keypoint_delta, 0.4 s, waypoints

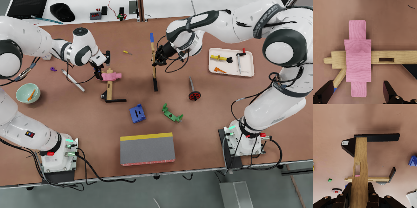R -24 866 675, -66 75 -7, 10 0 -100, 31. L -364 975 672, 1 100 0, 6 0 -100, 87. Camera 1050, -1 91 42, 100 1 0

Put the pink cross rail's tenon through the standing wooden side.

R500500500504500469497500532 L503545504497500494497501503
